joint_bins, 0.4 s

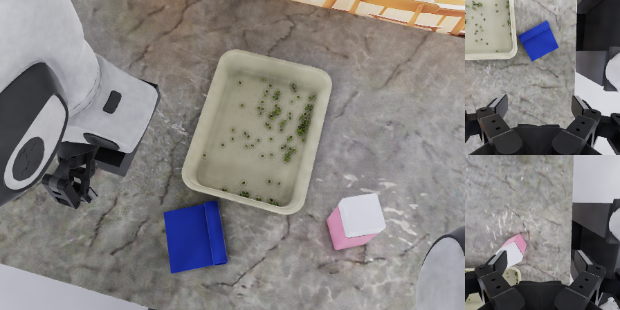R joints 0 -40 0 -153 1 112 43, 331 -220 317, -1 2 -100, -100 -3 1, 85. L joints 0 -41 0 -154 0 112 45, 322 224 309, -2 0 -100, -100 0 2, 81. Camera 173 3 871, 35 12 -93, 33 -95 0

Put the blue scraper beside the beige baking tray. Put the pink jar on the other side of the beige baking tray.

137 162 102 138 150 139 89 255 116 144 124 121 130 145 144 138
